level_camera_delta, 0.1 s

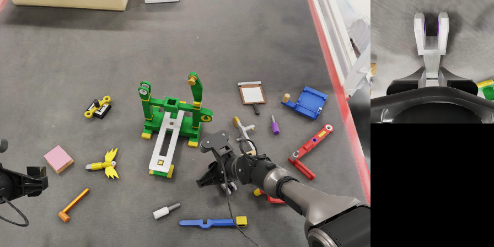R 85 774 371, -25 89 37, -84 -1 -55, 18. L -332 561 258, -3 75 66, -100 -1 -3, 81. Camera 795, 0 83 56, 100 0 0

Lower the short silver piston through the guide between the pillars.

R500500500500500500482 L500502503502503504499
